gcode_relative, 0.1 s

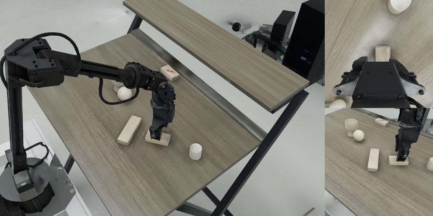R 325 -21 33, 1 0 -100, -78 -63 0, 43. Camera 28 -466 657, 40 57 -72, 82 -57 0

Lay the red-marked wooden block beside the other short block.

G91 G1 X3.6 Y4.6 Z1.7 A0.1 B-0.2 C-0.6 S47.7
